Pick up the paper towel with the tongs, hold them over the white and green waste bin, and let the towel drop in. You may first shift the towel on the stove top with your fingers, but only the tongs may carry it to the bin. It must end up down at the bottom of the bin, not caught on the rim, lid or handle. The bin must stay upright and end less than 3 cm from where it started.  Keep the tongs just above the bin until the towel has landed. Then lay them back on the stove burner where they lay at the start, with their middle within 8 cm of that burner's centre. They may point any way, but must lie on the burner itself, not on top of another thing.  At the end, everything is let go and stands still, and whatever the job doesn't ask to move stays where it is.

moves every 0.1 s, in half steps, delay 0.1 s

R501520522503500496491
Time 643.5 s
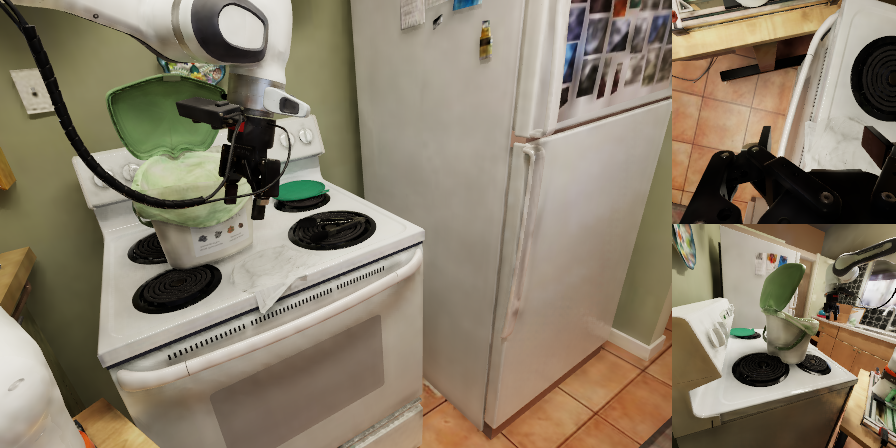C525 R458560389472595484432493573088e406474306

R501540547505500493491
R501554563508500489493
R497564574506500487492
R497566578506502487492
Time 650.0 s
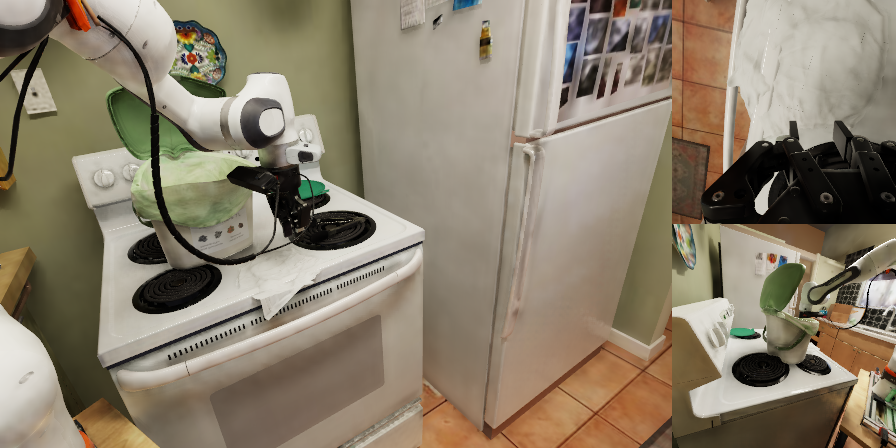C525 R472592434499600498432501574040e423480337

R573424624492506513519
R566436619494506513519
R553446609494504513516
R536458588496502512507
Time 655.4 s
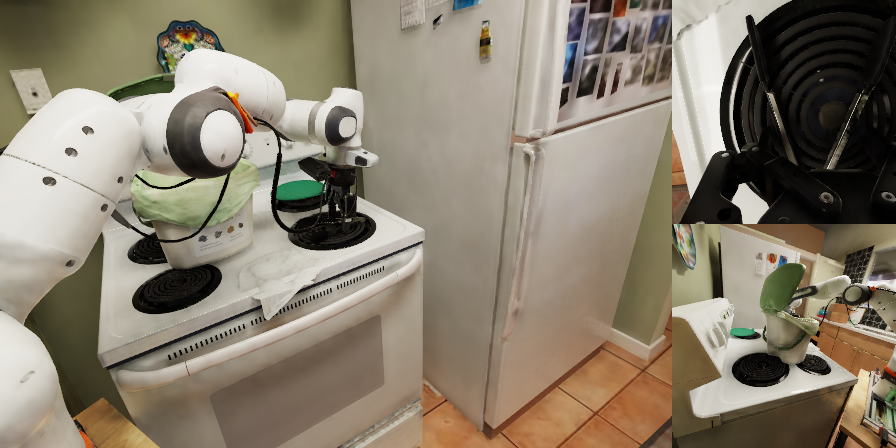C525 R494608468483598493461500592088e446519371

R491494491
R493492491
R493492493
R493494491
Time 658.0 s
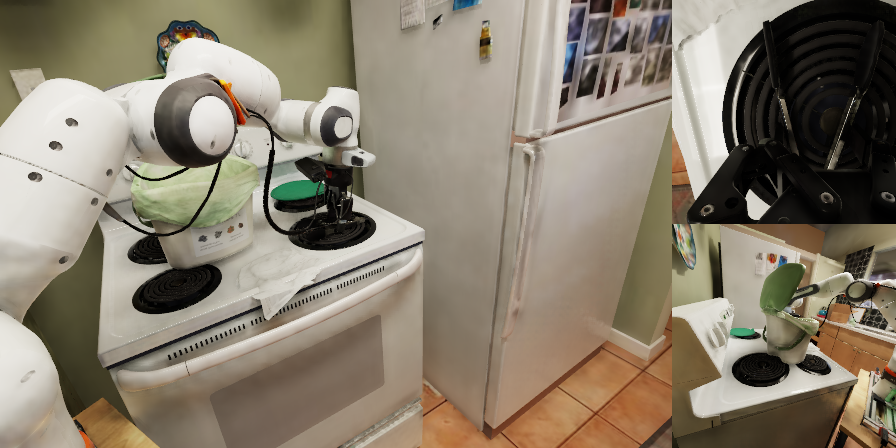C525 R493607468484599494462499593060e445515370

R499496496498500502460
R497498495498500502460
R497500493498500502464
R497500493498500502474
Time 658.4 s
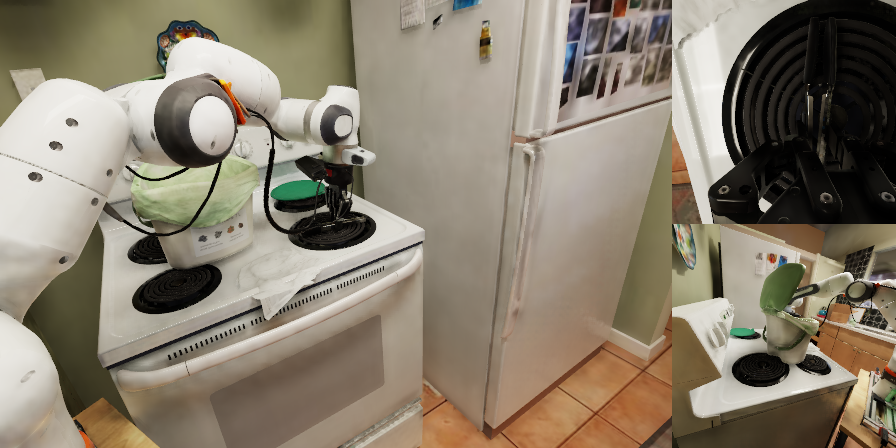C525 R493606468485599495462499593019e445515370

R497500493498500502481
R497500493498500502482
R497500495498500502482
hold
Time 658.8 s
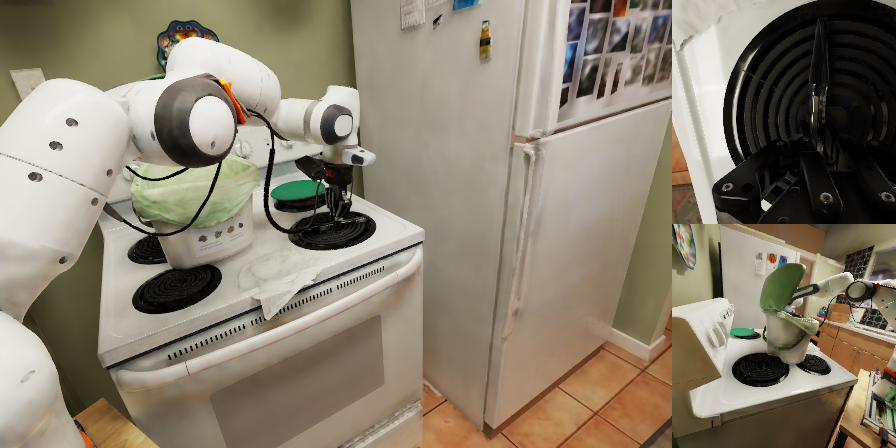C525 R493606468484599494462500593018e445515370

hold
hold
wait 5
R505466497514504502490
R507430493526506502490
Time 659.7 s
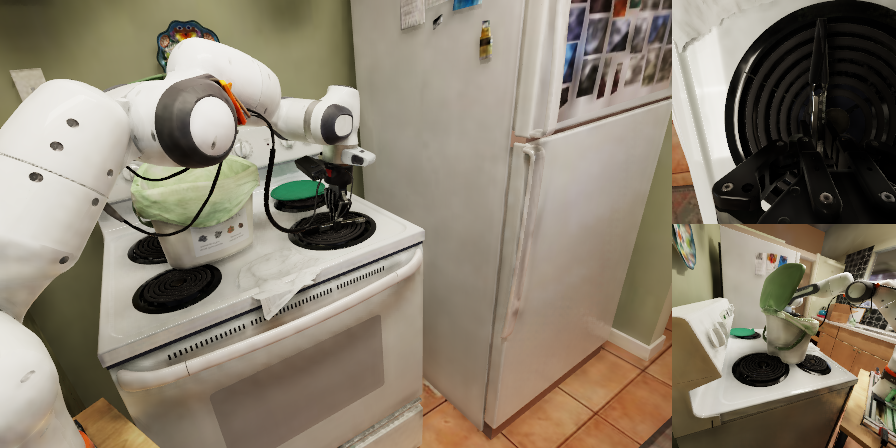C525 R493606467484598494462500593018e445513368

R509410479538508501490
R502400458546508503490
R494418426550508503490
R488442399552508503490
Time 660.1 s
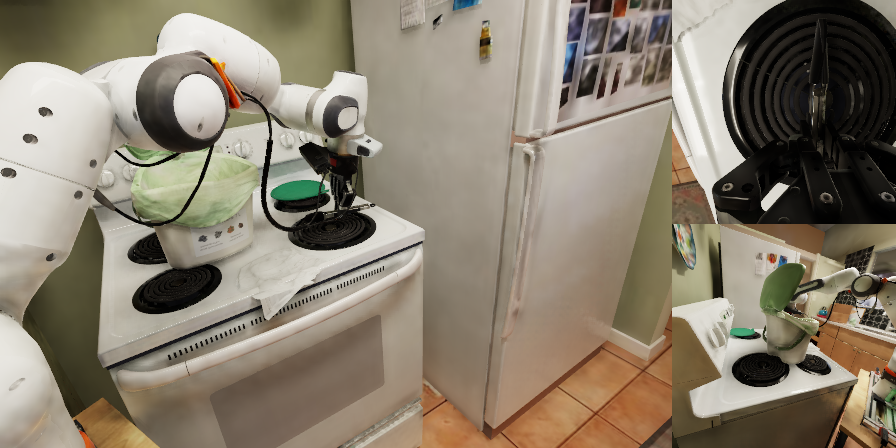C525 R497596469483598511467484593018e445506362

R485468379552508501490
R485484366551510499490
R486490361549512497490
R488490361549512495490
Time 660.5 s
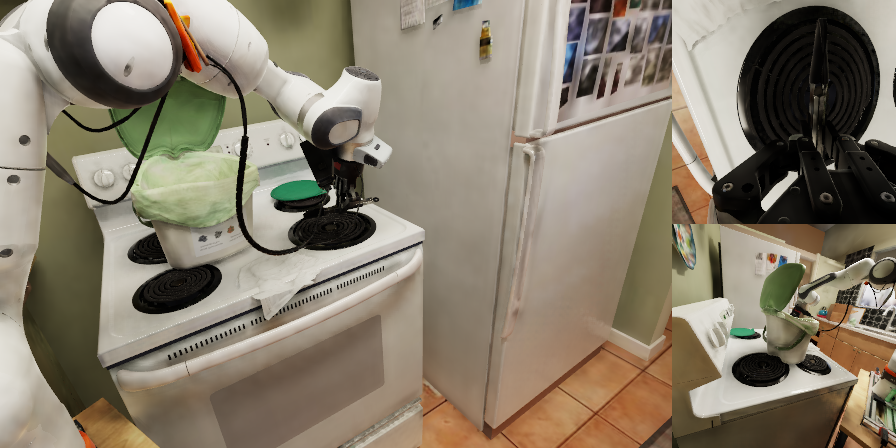C525 R498590459479590537473458586018e441492347

R492488361547514495490
R496488362548514493490
R499488363546516492490
R501488363546516490490
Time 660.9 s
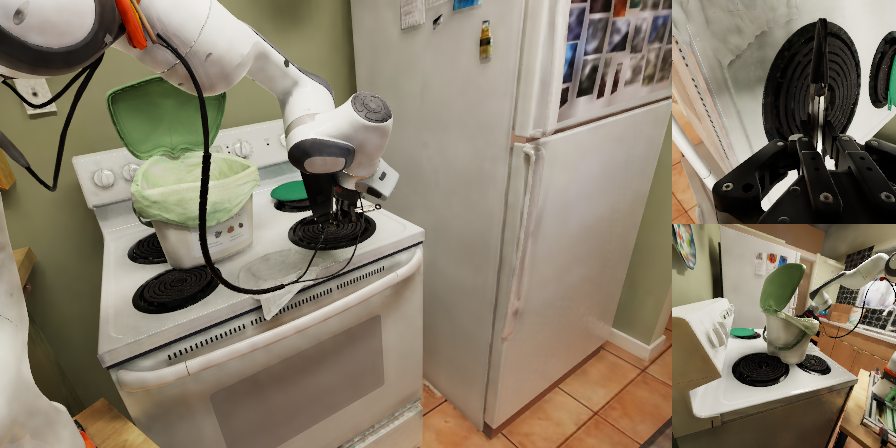C525 R498589443478574564480433571018e435483335

R503490365544518490490
R499488366546516492490
R499486368545516494490
R499484368547516497490
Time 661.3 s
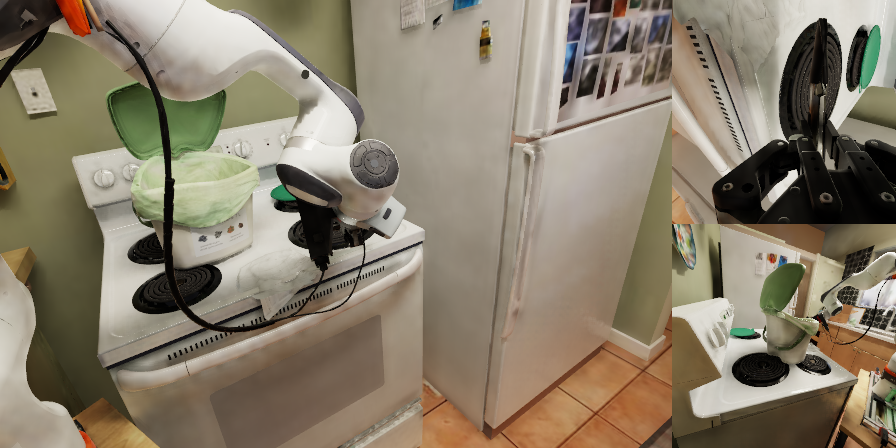C525 R500588429483556581484417554018e431479327

R501484369547516497490
R500484371549516497490
R499494377549518497490
R501506381549520497490
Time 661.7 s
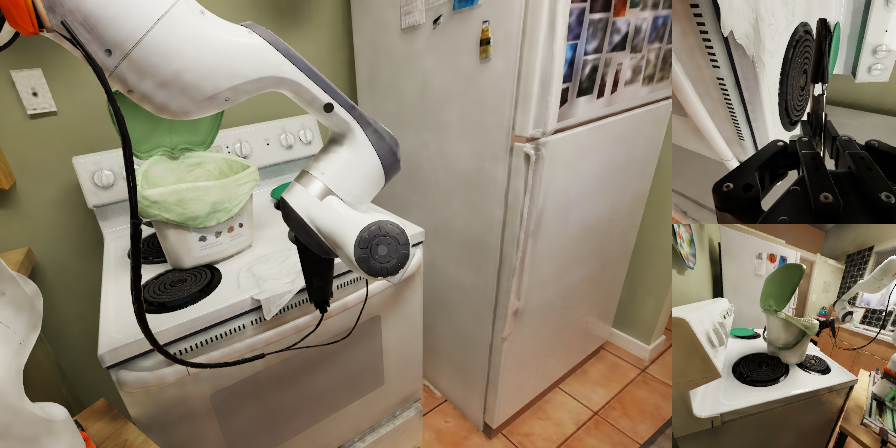C525 R501586413486533593487406532018e433479322

R502532401545520498490
R503556420538518499490
R504556446527516498490
R505560464518514499490
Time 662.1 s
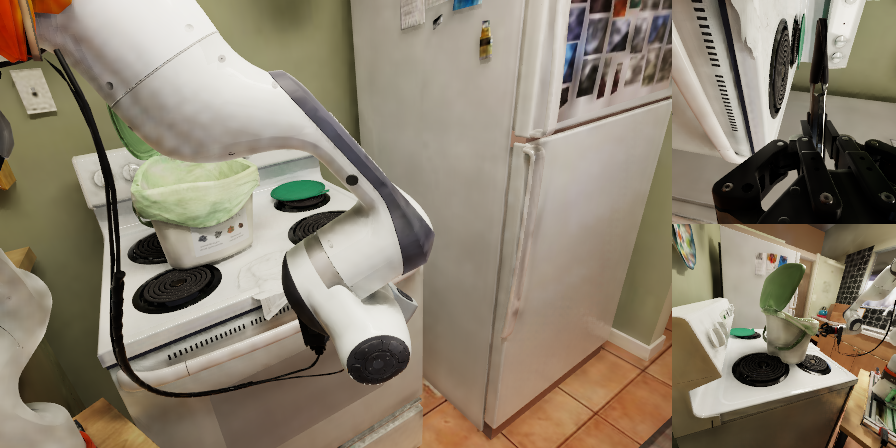C525 R501589402491512599490401511018e440482321

R505554477512512498490
R509548481508510497490
R513542482507510495490
R515538480507510495490
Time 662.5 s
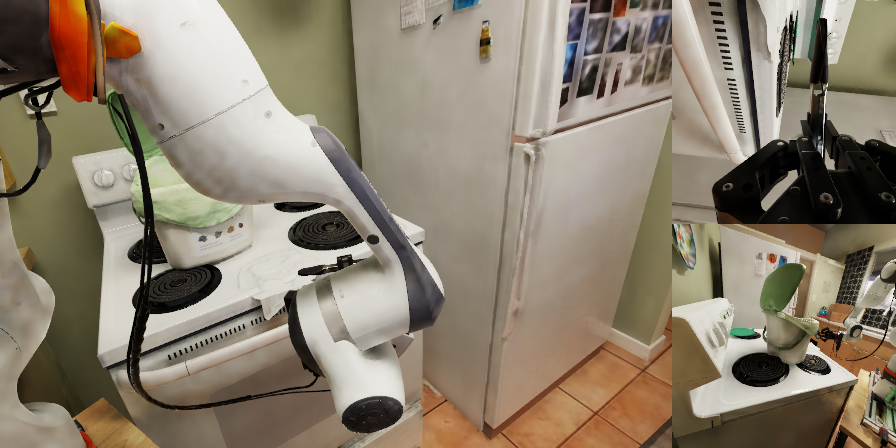C525 R500596401493505600491400504018e450486322

R513534480505510497490
R513532480505510497490
R513530480503510496490
R511530479503510496490
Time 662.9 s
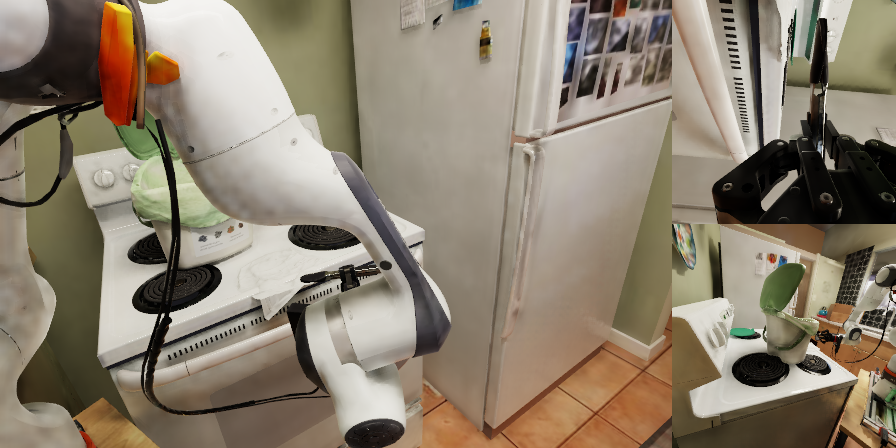C525 R501599401493501600491400501018e455490323

R511528479501510496490
R509522481501510496490
R509516481499510496490
R509510481499508496514
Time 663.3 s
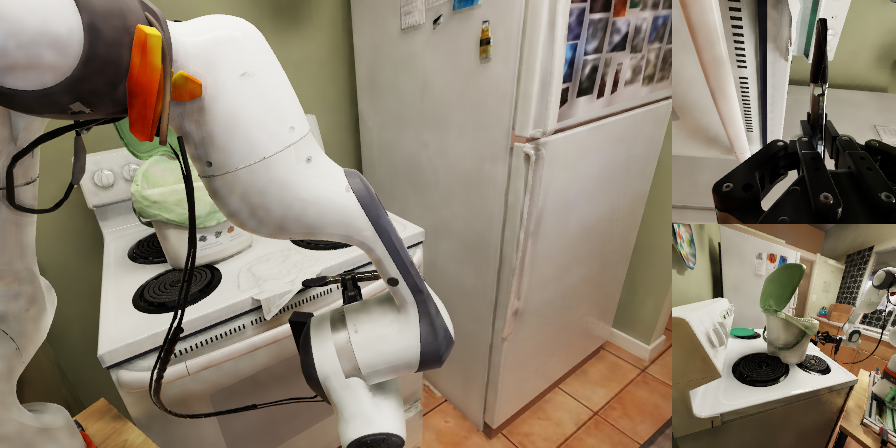C525 R501602400494499600492400499018e458492324

R509508481497508495514
R509508481497508495514
R504508484496508497506
R499506490496506499500
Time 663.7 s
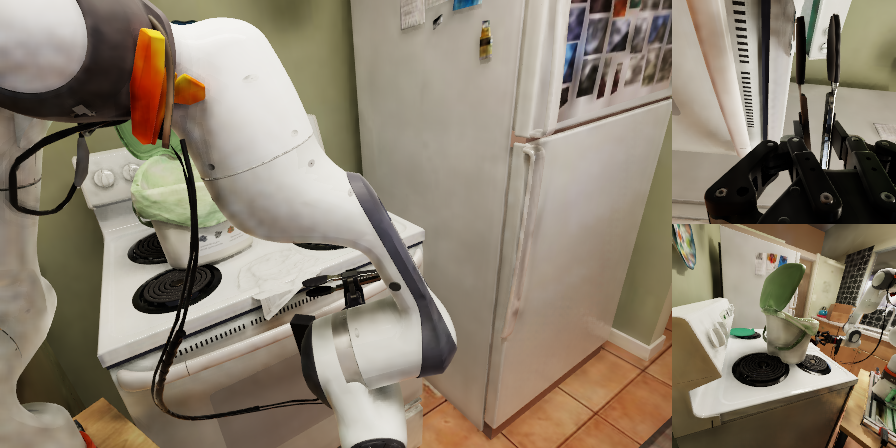C525 R503602399496500600490401499032e458492323

R493506495
R490504499
R494500499
R496498501
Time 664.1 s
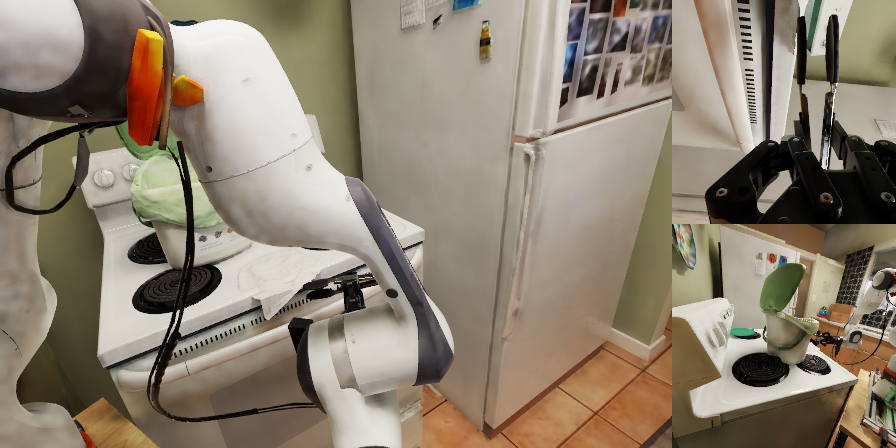C525 R502603398498500600490400500032e458492323

hold
R500496502
hold
hold
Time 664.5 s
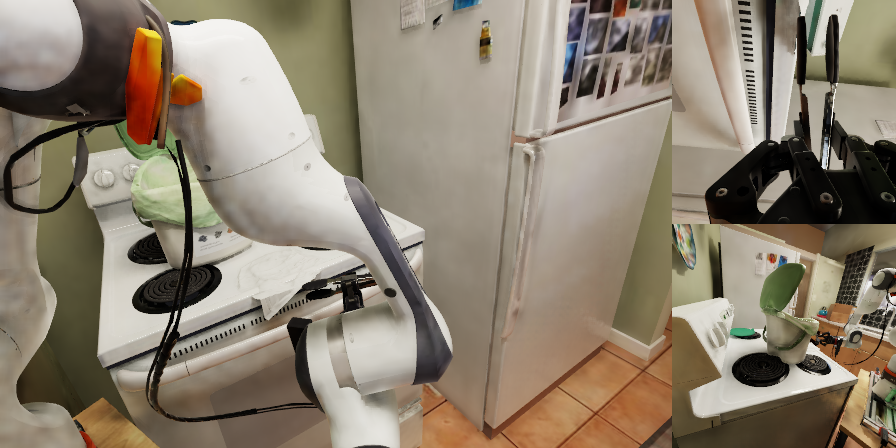C525 R502603398498500600490401500032e458492323

hold
hold
hold
hold
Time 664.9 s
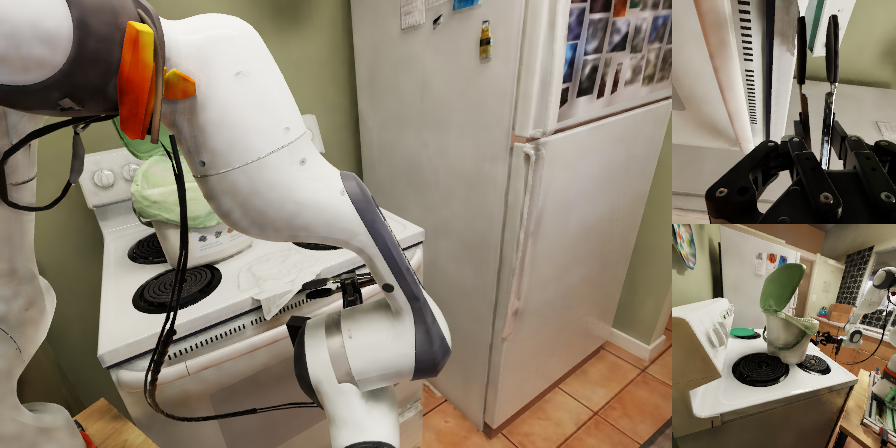C525 R502603398498501600490401501032e457492324

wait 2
R512518518501500506500
R520532533502500512500
R519534535503498510500
R512532546503498508500
R507526549
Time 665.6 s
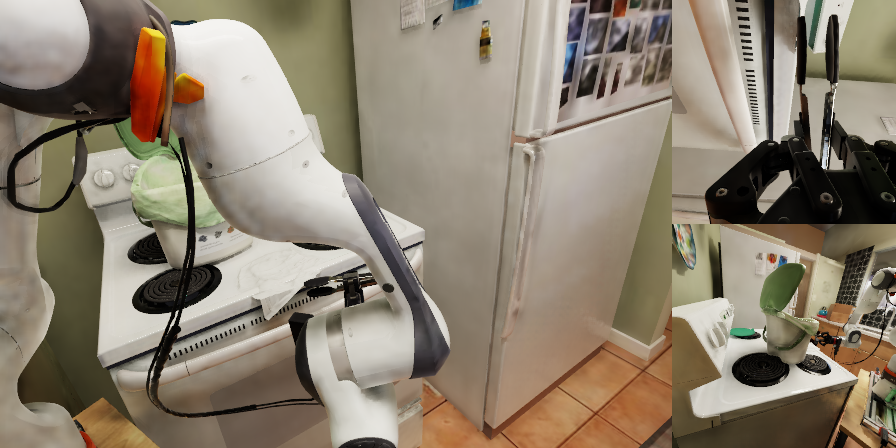C525 R503604401499501600493400501032e458492325

R501518549
R502514541
R501510535
R502510529
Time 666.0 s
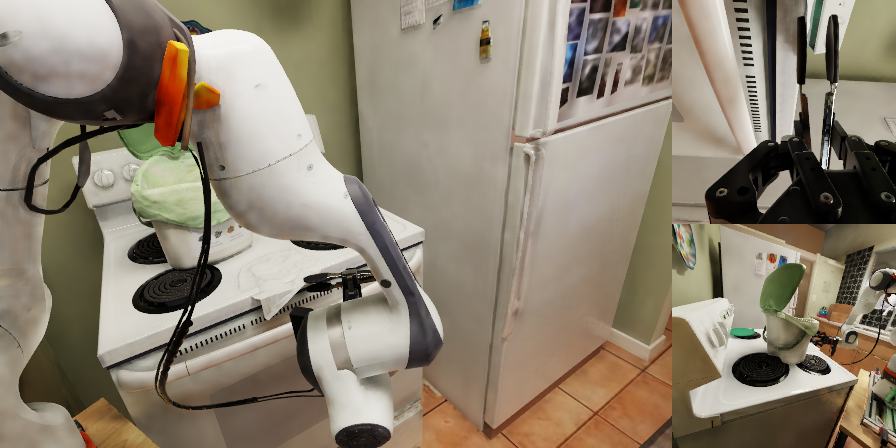C525 R502605406499501600495400501032e458494327

R502510527
R500508526
R498508528
R498506528
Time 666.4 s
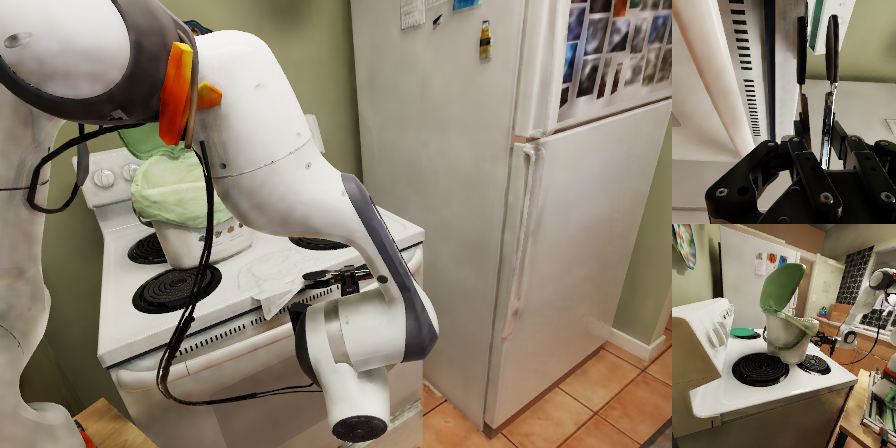C525 R501605409499501600495400500032e458494328

R499506524
R501506518
R504506513
R505506509
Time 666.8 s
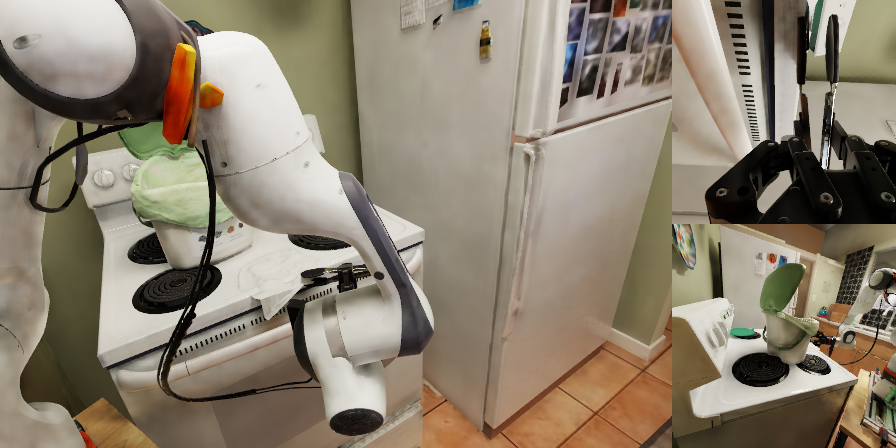C525 R500605411498500600495400500032e458494329

R507506509
R507506509
R507506507
R506506503
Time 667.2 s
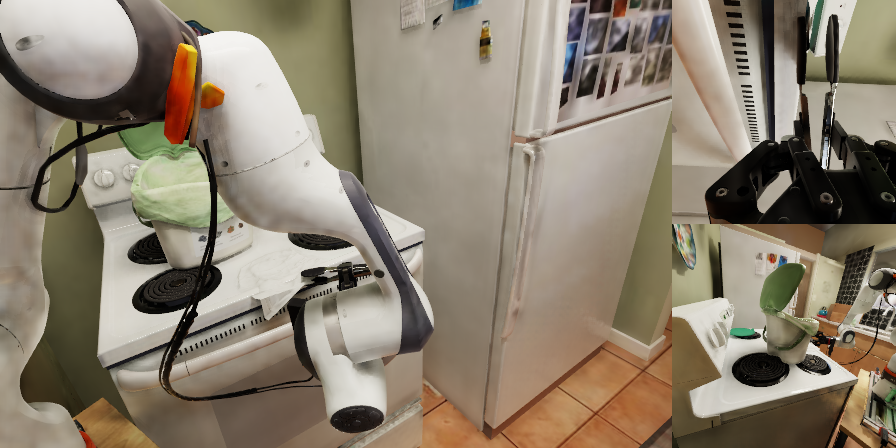C525 R500605412498501600495400500032e458494329

R504506499
R503506496
R503502496
hold
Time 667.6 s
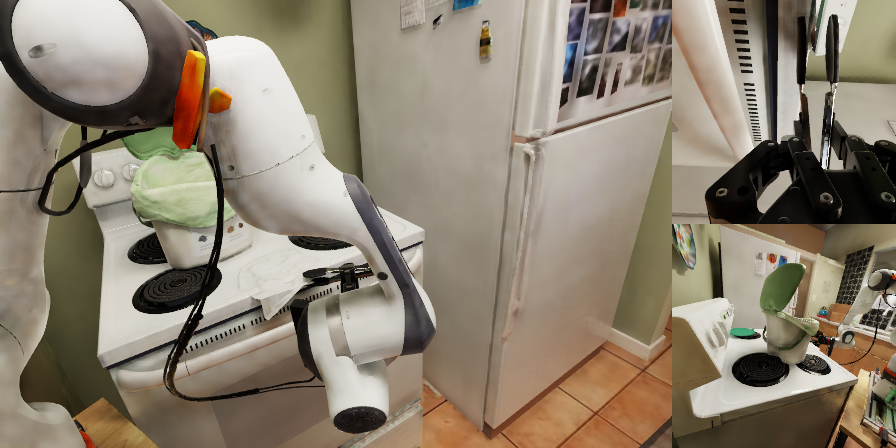C525 R501606412498500600496400500032e459495329

R498496500
R496496501
R496496501
R496496499
R496496497
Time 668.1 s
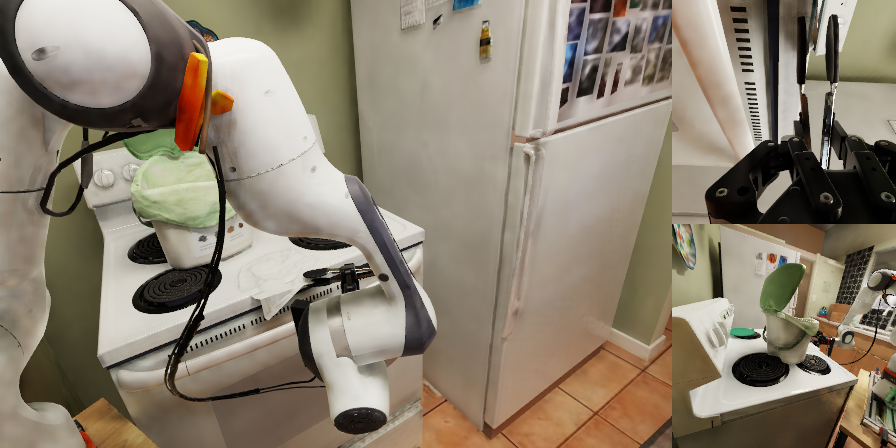C525 R501606412498500600496400500032e459495329

R498496498
R498496498
R498496498
R498496498500498498487
R498496498500498498487
R496496497500498498490
R496498497
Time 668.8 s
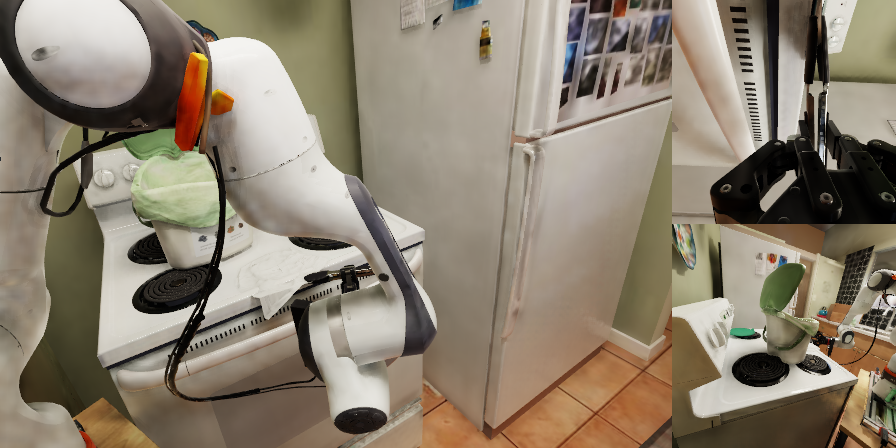C525 R501606412498500600496400500022e459495329

hold
hold
hold
hold
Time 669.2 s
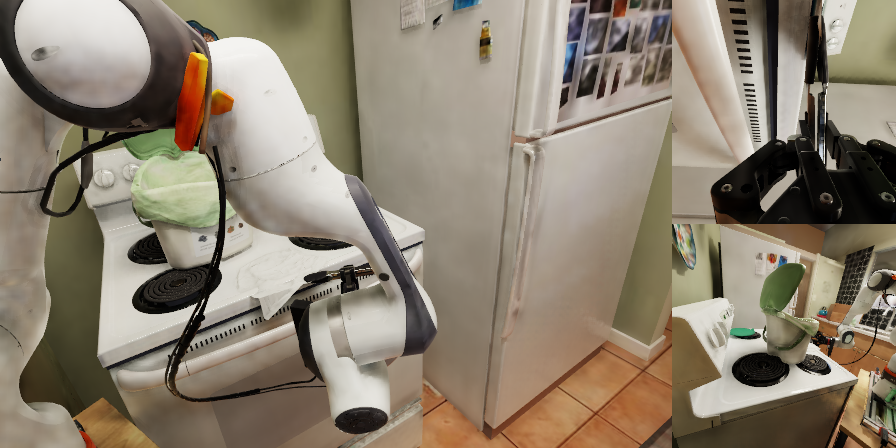C525 R501606412497500600495400500021e459495329

hold
hold
hold
R497474506
R492448513499500496500
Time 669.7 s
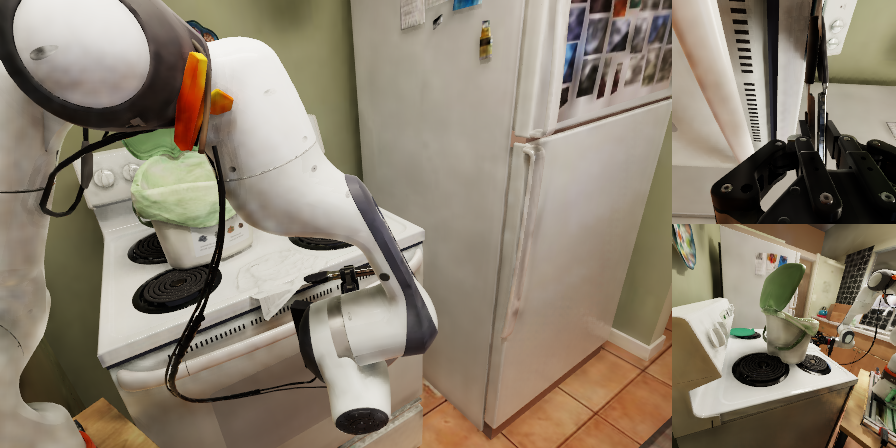C525 R501606412497500600495400500021e458494329

R487426518
R481412521499502496500
R477410523496502497500
R478412523494504499500
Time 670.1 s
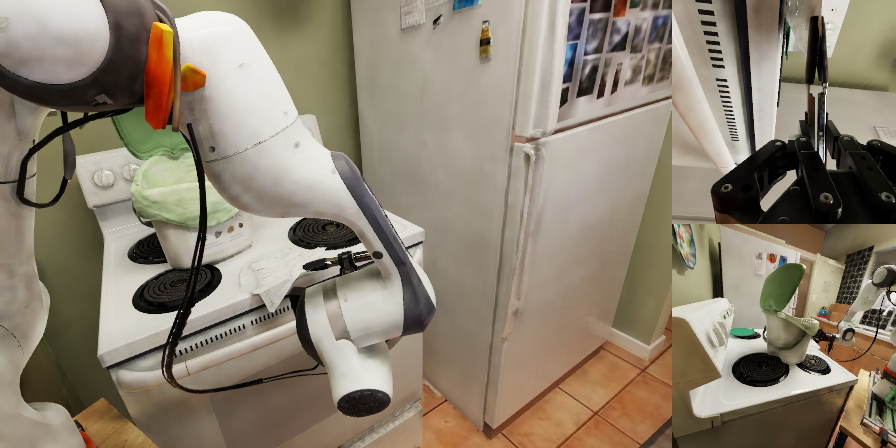C525 R501596414496498600490401498021e453490328

R483440518493504503500
R488466512493506505500
R493490507493506507500
R497504506495506507500
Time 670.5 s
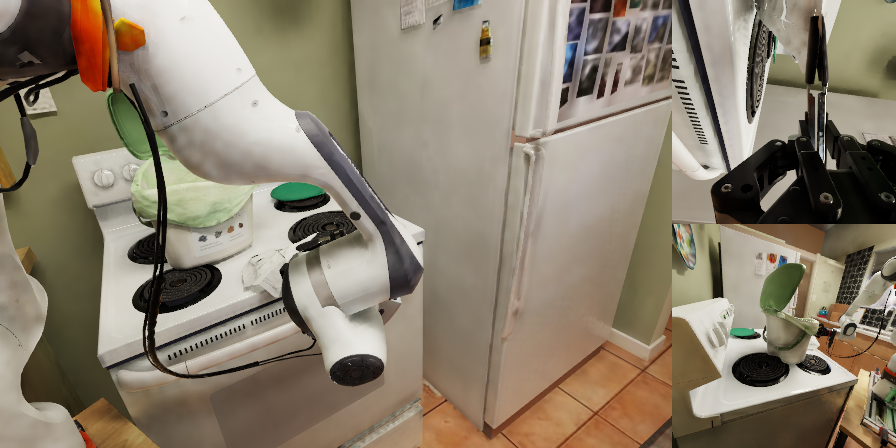C525 R498586416495499600486401498021e445484326

R499510506495506507500
R501510506495506507500
R501506506495504507500
R499502506497502504500
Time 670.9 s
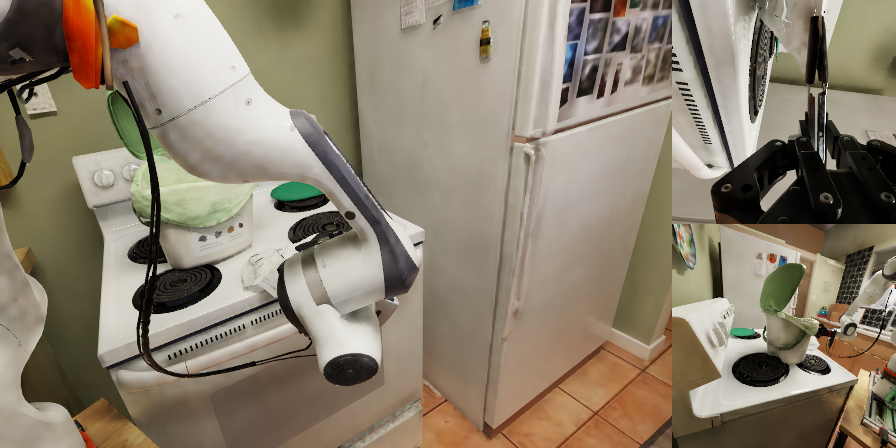C525 R498587416497500600489401500021e444484325

R499496504
R500496502
hold
hold
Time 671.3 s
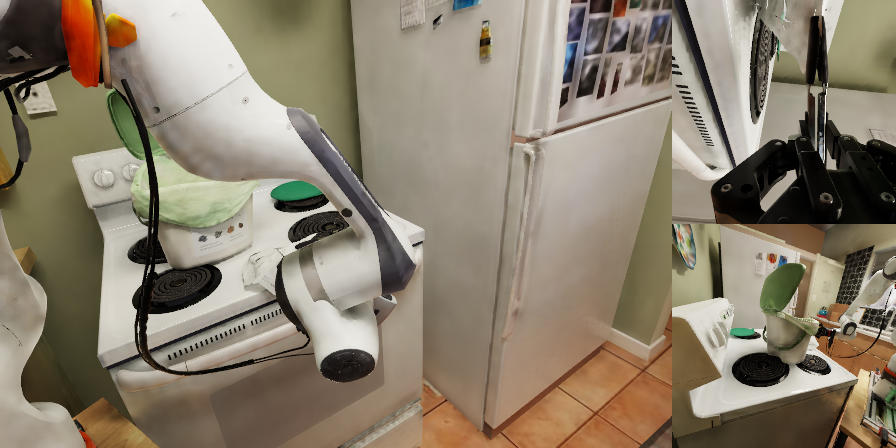C525 R498587416497501600490401501021e443484326

hold
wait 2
R491458505495500495500
R480414511489498490500
R469372518486498486500
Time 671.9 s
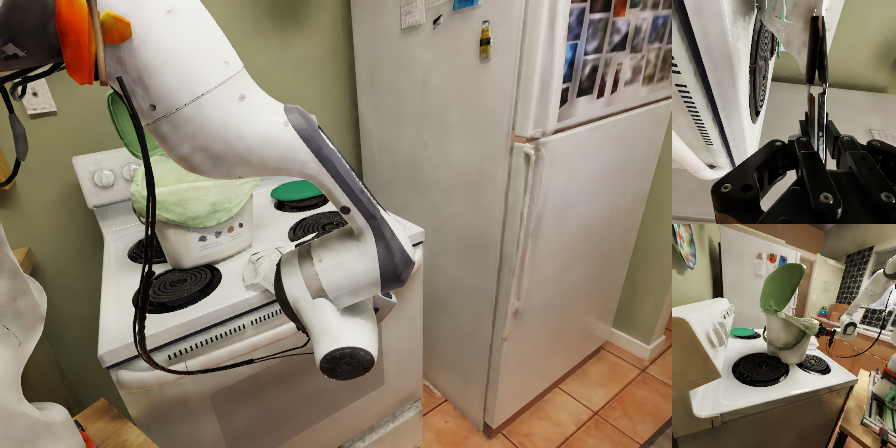C525 R498585417497503600488401502021e438481324

R459346520484496484500
R451336515482496481500
R446340510482496481500
R445350506480496481500
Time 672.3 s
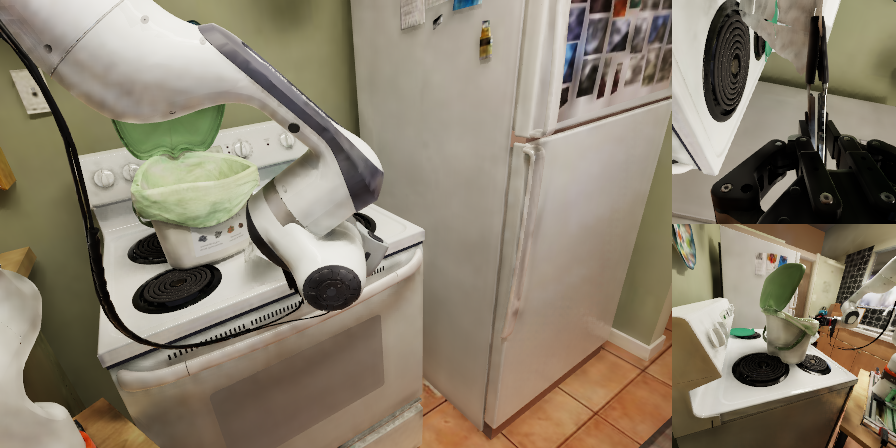C525 R494562422497510599480402509021e417476317

R442358508480496481500
R440366510480496483500
R436370513482494483500
R433374519482494483500
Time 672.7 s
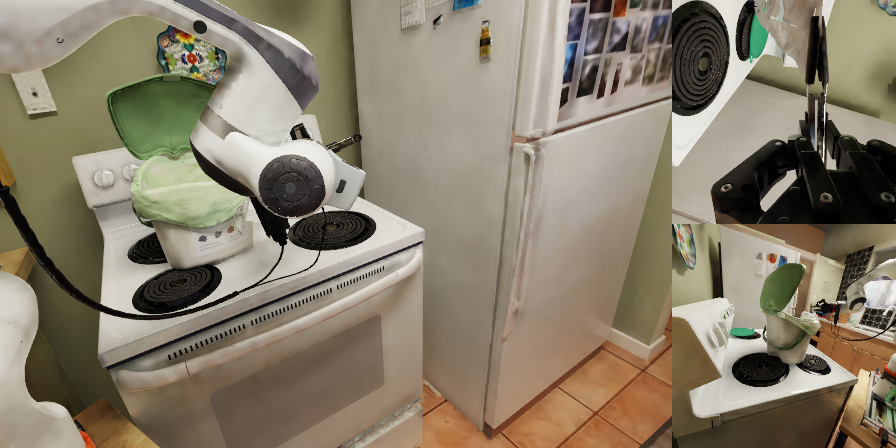C525 R487542424497518598473405516021e398475308

R434374523482494481500
R435372529482494481500
R435372531482494483500
R437374533482496483500
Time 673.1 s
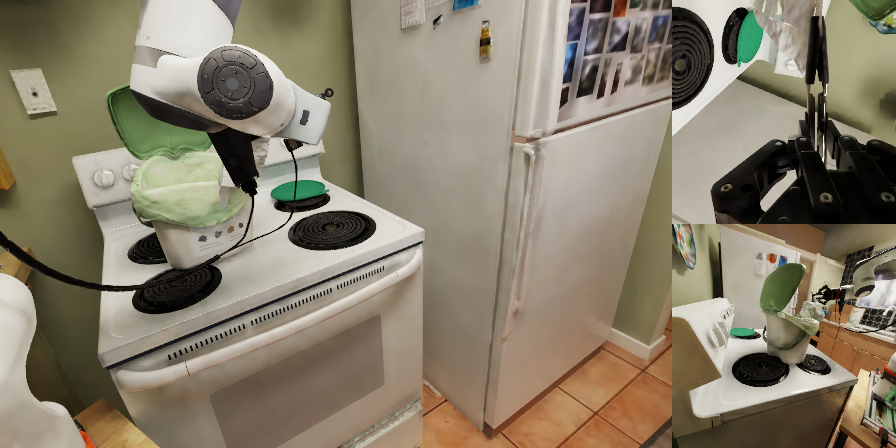C525 R476523427497526597465409523021e383479300

R440378536482496483500
R442394540484494484500
R443408544484494486500
R444432553486494486500
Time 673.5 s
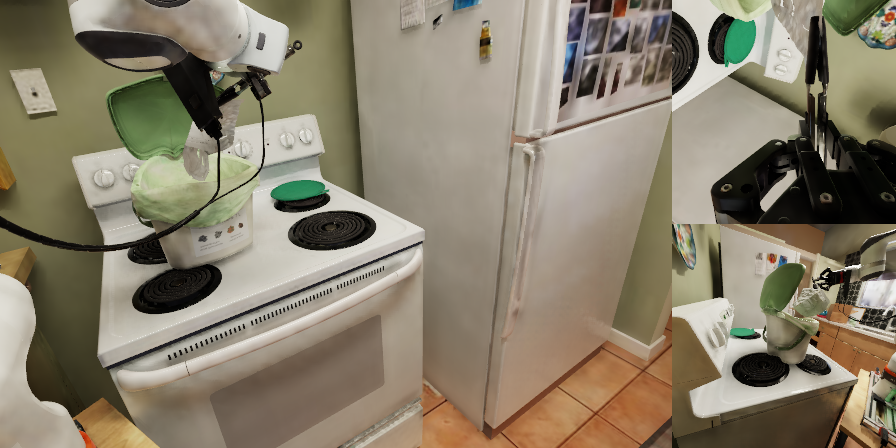C525 R465504431498532595457414528021e373483296

R447448559486492488500
R462468553489492490500
R461480559489492490500
R458488565489492490500
